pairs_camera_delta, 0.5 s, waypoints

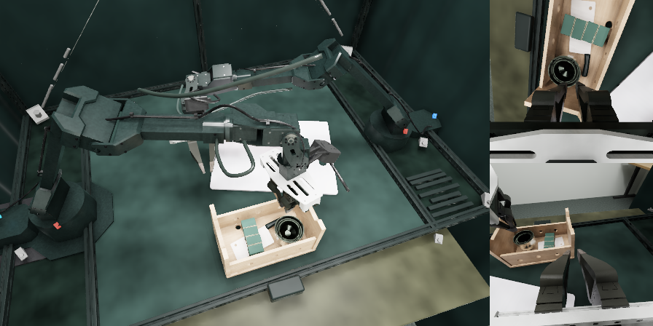R -85 7 678, 19 94 -29, -98 16 -12, 13. L 88 89 648, 8 69 72, -51 -59 63, 14. Camera 705, 1 -59 -81

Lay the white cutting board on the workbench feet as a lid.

R: position x=+67 y=-10 z=+34 rotation rx=+14.0 ry=+0.6 rz=+2.8 grip=-1 | L: position x=+1 y=-2 z=+0 rotation rx=-0.1 ry=+0.0 rz=-0.3 grip=-1
